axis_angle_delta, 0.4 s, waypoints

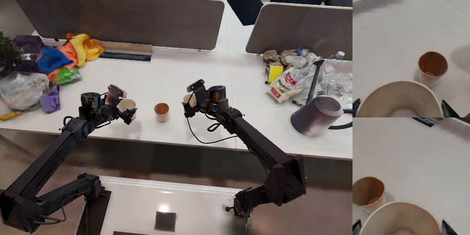R 384 -59 205, 62 59 -52, 69 -72 0, 73. L 320 199 217, 74 -45 -50, -52 -86 0, 73. Camera -124 -31 871, 53 3 -85, 9 -100 2

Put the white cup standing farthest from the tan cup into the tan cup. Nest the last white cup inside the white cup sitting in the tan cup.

right position: 1.8 13.7 -1.5; rotation: -0.60 0.75 0.26 0.1; gripper: 7.1
left position: -0.2 0.0 -0.1; rotation: -0.14 0.88 -0.46 0.4; gripper: 7.0
